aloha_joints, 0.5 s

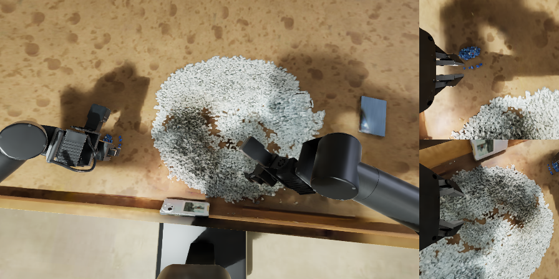R joints -53 -66 72 -132 -90 67 -22, 302 -176 82, 17 26 -95, 82 -57 0, 63. L joints -46 70 -66 -107 119 62 47, 342 313 44, 9 -4 -99, -26 -97 1, 22. Camera 252 -27 762, 19 0 -98, 3 -100 1
[-0.811, 1.216, -1.147, -1.862, 2.077, 1.082, 0.823, 0.20, -0.933, -1.155, 1.250, -2.300, -1.567, 1.177, -0.393, 0.59]

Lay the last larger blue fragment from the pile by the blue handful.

[-0.823, 1.329, -1.133, -2.051, 2.246, 1.036, 0.963, 0.60, -0.933, -1.155, 1.250, -2.300, -1.567, 1.177, -0.393, 0.60]
